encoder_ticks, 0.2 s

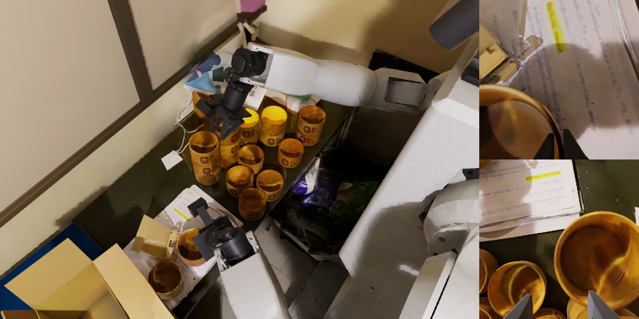R joints -29 -32 36 103 20 -52 78, 558 -47 231, 11 48 -87, 98 -20 1, 34. L joints -14 27 -21 -119 39 53 -27, 444 155 89, 61 -14 -78, -23 -97 0, 6. Camera 134 404 974, 36 -46 -82, -79 -62 0
1716,1688,2463,3217,2281,1452,2939,34,1884,2356,1814,692,2497,2653,1740,6

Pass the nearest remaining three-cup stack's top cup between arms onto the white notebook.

1713,1685,2467,3214,2281,1455,2944,34,1894,2378,1801,692,2522,2646,1731,0
